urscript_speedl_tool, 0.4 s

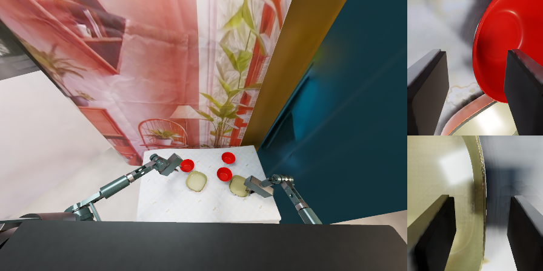R 318 917 299, -20 97 11, 85 23 -48, 30. L -186 862 441, 31 92 25, 71 -39 59, 31. Base. Camera 949, 0 75 66, 100 0 0

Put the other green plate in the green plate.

speedl(in_tool([0.000, -0.003, -0.001, 0.00, 0.00, 0.00]), a=5) # right
rq_move(255) # right
speedl(in_tool([0.000, 0.000, 0.000, 0.00, 0.00, 0.00]), a=5) # left
rq_move(161) # left
set_base([0.000, 0.000, 0.000])
